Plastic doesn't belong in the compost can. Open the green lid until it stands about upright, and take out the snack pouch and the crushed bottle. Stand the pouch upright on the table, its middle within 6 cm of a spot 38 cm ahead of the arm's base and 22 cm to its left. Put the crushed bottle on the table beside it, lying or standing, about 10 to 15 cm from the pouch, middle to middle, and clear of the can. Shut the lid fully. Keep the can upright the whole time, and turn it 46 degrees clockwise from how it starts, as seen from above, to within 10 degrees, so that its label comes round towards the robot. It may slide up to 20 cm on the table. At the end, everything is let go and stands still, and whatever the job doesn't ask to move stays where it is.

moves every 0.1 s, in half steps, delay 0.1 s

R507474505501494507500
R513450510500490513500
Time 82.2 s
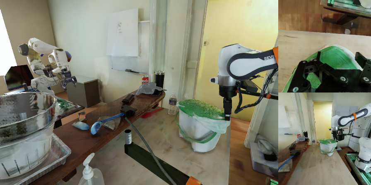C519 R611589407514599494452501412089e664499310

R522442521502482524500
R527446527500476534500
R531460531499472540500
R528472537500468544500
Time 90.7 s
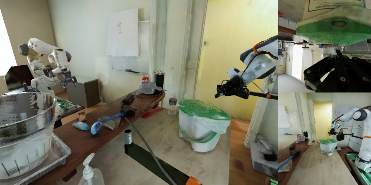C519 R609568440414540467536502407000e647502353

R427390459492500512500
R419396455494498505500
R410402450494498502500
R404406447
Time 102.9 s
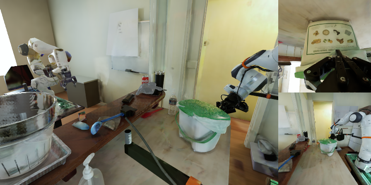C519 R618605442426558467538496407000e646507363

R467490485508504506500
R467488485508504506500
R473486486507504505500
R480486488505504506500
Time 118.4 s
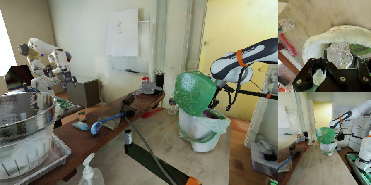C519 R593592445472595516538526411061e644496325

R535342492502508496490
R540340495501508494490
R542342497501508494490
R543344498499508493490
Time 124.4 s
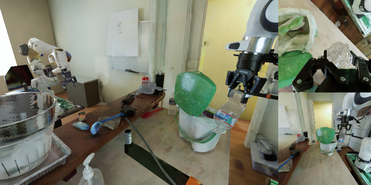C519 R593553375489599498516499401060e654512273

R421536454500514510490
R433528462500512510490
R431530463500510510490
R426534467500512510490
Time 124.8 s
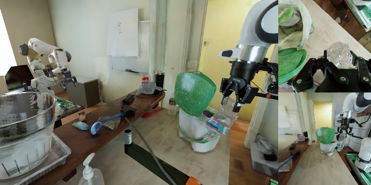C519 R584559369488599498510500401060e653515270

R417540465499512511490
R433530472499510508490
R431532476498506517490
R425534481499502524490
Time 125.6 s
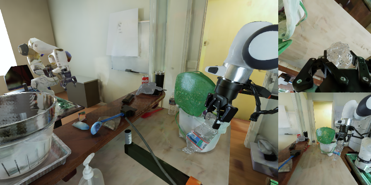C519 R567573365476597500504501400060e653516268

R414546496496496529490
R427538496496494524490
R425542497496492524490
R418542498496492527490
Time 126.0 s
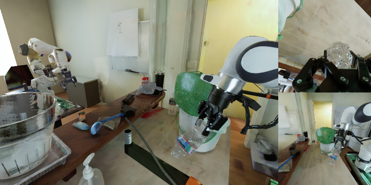C519 R558581365466594500503501400060e653515270

R409548497496490529490
R424540495496492524490
R422542497496492524490
R417544496496492527490
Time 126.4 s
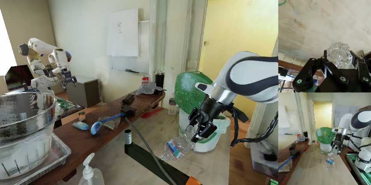C519 R549589367456590499504501400060e652511275

R407550497496490529490
R421540495495492522490
R422546497495492522490
R419550496495492525490
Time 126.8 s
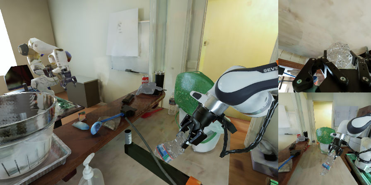C519 R541597368447584498505501400060e649505284

R412558497494492528490
R428544494494492521490
R441554494496494514490
R445560496498494510490
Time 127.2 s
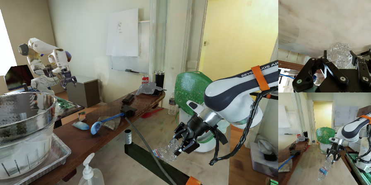C519 R535606368439579497507501400060e644500296

R451548494498496507490
R461556493497496505490
R466560494495496507490
R478562495496496508490
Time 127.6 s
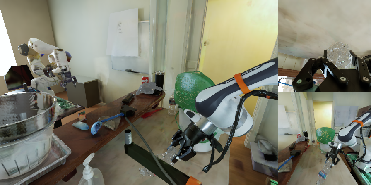C519 R533616368438579496507501400060e639498306

R486562496498496507490
R490560498498498507490
R492554499497498505490
R489542499
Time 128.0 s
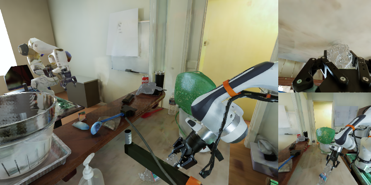C519 R535626368437578496508501400060e634497314

R487538500
R484532500
R482530500
R482528500
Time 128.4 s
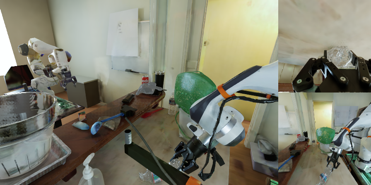C519 R538632368437578495508501400060e632497320

R480526501
R478518502
R476516502
R476516502
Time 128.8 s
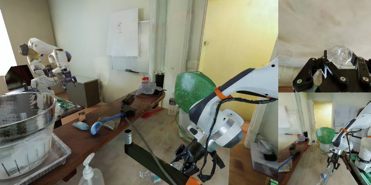C519 R538635368437578495508500400060e630497323

R476520502
R474518503
R474514503
R476510502
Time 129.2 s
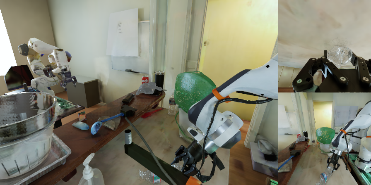C519 R538636368437578495508500400059e629497325

R476508502
R477506501
R478506502
R478506502
R478506502
R478506502
R478506502498498504526
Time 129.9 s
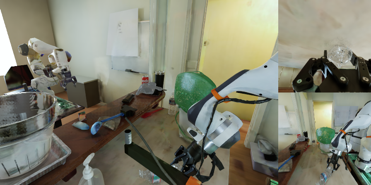C519 R538637368437578495508500400059e629498326

R478506502498498504526
R478506502498500504526
R477502503498500504519
R479496507500500503510
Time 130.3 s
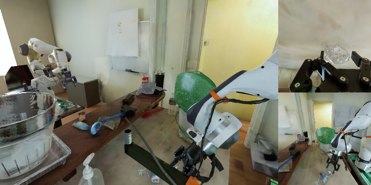C519 R537638367437577494509500400079e628498328

R487492506
R493492504
R499494498
R502494496
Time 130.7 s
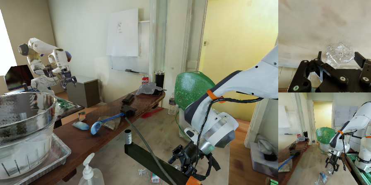C519 R535638369436577494509499400085e627498331

R503496495
R505496496
R504496499
R504496499
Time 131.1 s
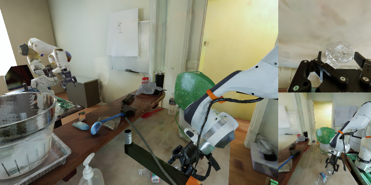C519 R535638368436577494509500400085e627498330

R518464500
R531432500
R551402496499504493467
R571384488499508486467
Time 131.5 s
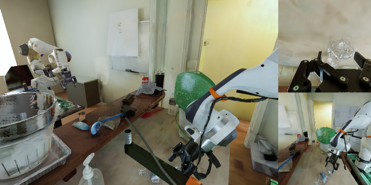C519 R536634370437577494509500400083e630498325

R596376478497514471470
R615374470497518461480
R632378469496522454489e621586250
R613416477498520463500e586578308
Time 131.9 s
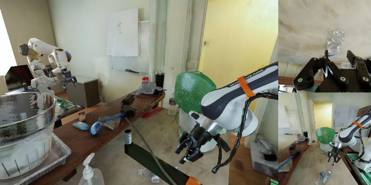C519 R544616369446584495507498400053e643499301

R621420486500524459500
R627424491499526454500
R634412496498528447500
R636402505500528446500
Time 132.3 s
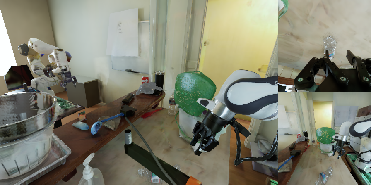C519 R561601366466594499497497400052e654511275

R633398510498528444500
R631406527497536453500
R628414540494544461500
R616434550493546472500
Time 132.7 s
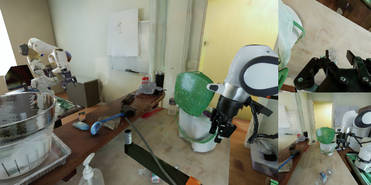C519 R577587367485599502486500401052e653519265

R606448553492544481500
R597460555493544485500
R570474538493532488500
R567476541493532488500
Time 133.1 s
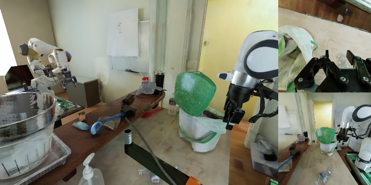C519 R591579374492600503467500405052e647520264

R570476544493534488500
R579472555491540486500
R564480543491532489500
R557480554491534489500
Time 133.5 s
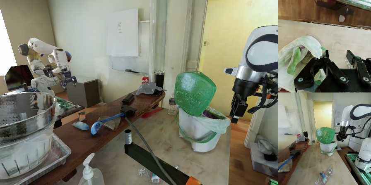C519 R600575380494600504454501411052e643519265

R553480565488538489500
R549480566488538489500
R536484582490538490500
R524486592488538492500
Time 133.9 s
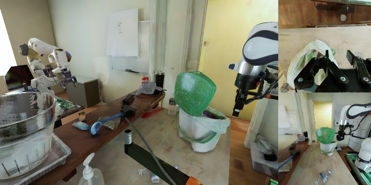C519 R606572388496600504441501419052e637515269

R514490589491534492500
R496496596491532492500
R483502602492530491500
R476504603492530491500
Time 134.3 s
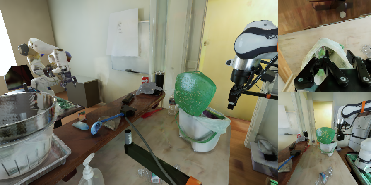C519 R606569400496600503428499430052e633508281

R480506583494524492500
R483506576494520492500
R488506570495518494500
R488506564495518494500
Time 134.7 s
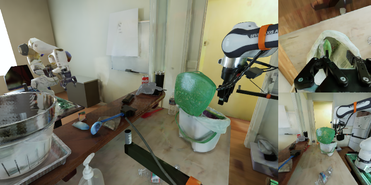C519 R602569409497600502423499437052e630504290

R491508559495516494500
R495508551495514494500
R498510545495512494500
R500510541496512493500
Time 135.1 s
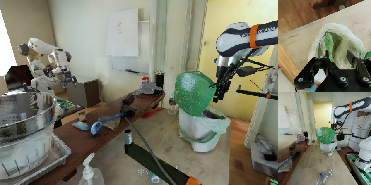C519 R599569415497600501419498441052e630501297

R502510540496512493500
R501510538496510493500
R502510537498510494500
R504510533496510495500
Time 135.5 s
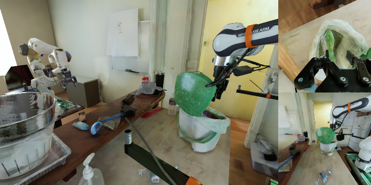C519 R598569418498600501417499444052e630500300

R507510528496508495500
R511510522498506494500
R511510520498506494500
R512510518496506493500
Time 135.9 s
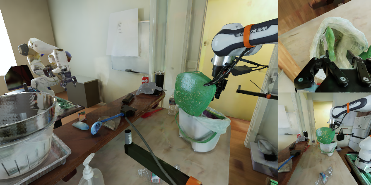C519 R597569419497600501417498445052e630500302

R511510517496506493500
R508510516496504495500
R505506512
R502502506
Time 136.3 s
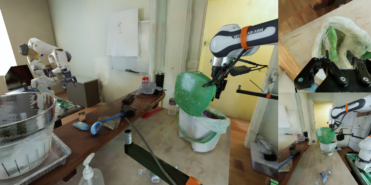C519 R598570421500600500416500446052e629499304

hold
R499498496
R499498493
R501498492
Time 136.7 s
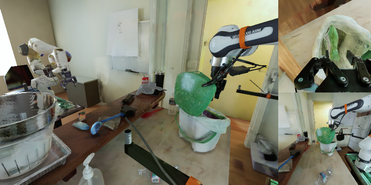C519 R598570422499600500415499447052e629499306

R502498493
R502498493
R502498493
R503498495
R502498496
hold
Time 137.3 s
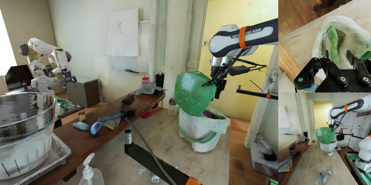C519 R598570422500600499415500447052e629499306

hold
hold
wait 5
R509530505497494513500
R519558510492490525500
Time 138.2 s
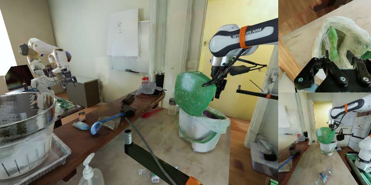C519 R599570421500600499415499447052e629499306

R516564513493488529500
R510580518493486532500
R500588518494486531500
R490570516496488524500
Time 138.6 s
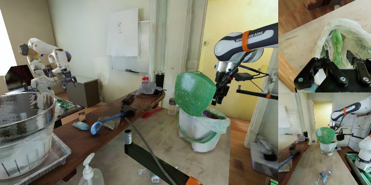C519 R603579422489599494418488444052e631498308

R482568510498490517500
R475560508502494512500
R471556506505494509500
R475546505504496507500
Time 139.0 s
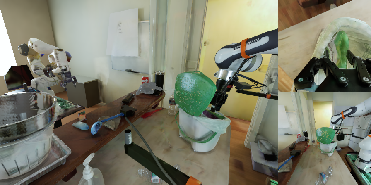C519 R603590422483598491420481442052e633497312

R478542505505496506500
R478548502502496506500
R477552503502496506500
R476554502502496506500
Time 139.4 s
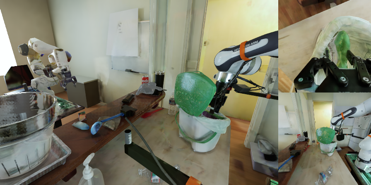C519 R602591423483598492421481442052e633497312

R476558502502496506500
R473564502502496506500
R473568502502496506500
R472572500501496504500
